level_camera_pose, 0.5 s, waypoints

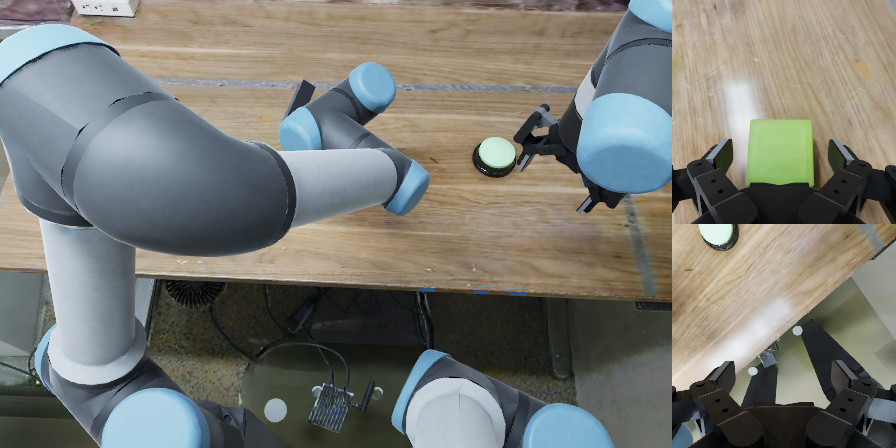R 287 597 361, -2 100 -1, 72 1 -70, 85. L -81 863 589, -48 87 15, 30 0 95, 85. Camera 914, 0 89 45, 100 0 0
R572649340498600499572501430085 L480716397452587515530500595085

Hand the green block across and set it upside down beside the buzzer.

L479716397452587515531500595042
